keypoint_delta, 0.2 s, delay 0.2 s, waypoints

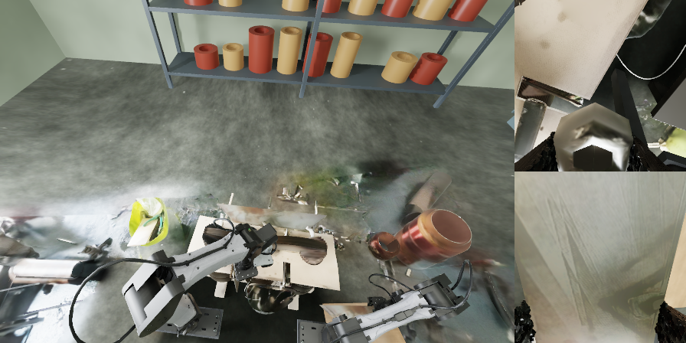R 563 1182 105, -9 99 -7, 0 -7 -100, 74. L -29 812 203, -9 100 -4, 32 -1 -95, 42. Camera 889, 2 79 62, 100 -3 0

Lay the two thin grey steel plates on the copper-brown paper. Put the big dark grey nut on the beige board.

R491597505521498486518504524 L594525511496501530537499491
